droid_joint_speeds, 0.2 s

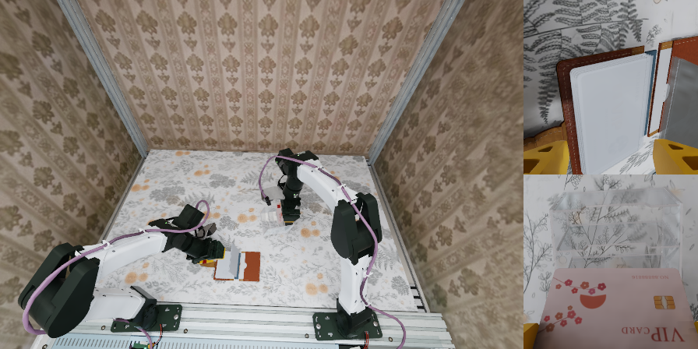R joints 21 115 102 -74 -7 -71, 347 -121 112, -3 13 -99, 99 12 -1, 85. L joints -31 76 35 -32 30 -33, 178 117 46, -2 -57 -82, 1 -82 57, 47. Camera -116 -40 837, 65 1 -76, 3 -100 1

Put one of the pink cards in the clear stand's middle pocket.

[-0.02, 0.02, -0.02, 0.03, -0.01, -0.10, 0.11, -0.07, -0.06, -0.05, 0.03, -0.02, -0.04, 0.48]
